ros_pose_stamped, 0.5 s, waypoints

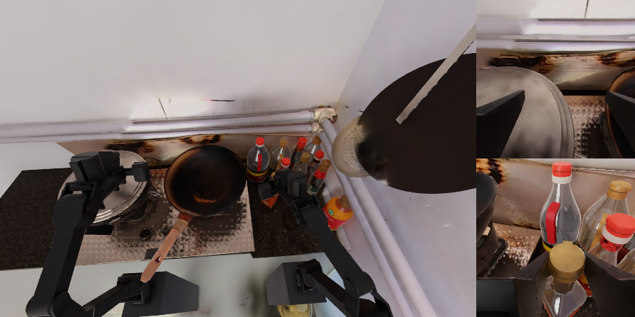R 344 -226 233, 87 22 -44, 24 -97 0, 30. L 357 307 358, 87 0 -49, 0 -100 0, 86. Camera -60 -62 885, 62 -3 -79, -6 -100 -2
right_pose: {position: {x: 0.3437, y: -0.2260, z: 0.2333}, orientation: {x: -0.843, y: -0.102, z: -0.524, w: 0.065}}
right_gripper: {position: 0.0297}
left_pose: {position: {x: 0.3566, y: 0.3068, z: 0.3576}, orientation: {x: -0.863, y: 0.001, z: -0.506, w: 0.001}}
left_gripper: {position: 0.0860}

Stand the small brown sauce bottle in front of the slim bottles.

right_pose: {position: {x: 0.3422, y: -0.2305, z: 0.2510}, orientation: {x: -0.844, y: -0.098, z: -0.524, w: 0.061}}
right_gripper: {position: 0.0000}
left_pose: {position: {x: 0.3566, y: 0.3068, z: 0.3574}, orientation: {x: -0.863, y: 0.001, z: -0.506, w: 0.001}}
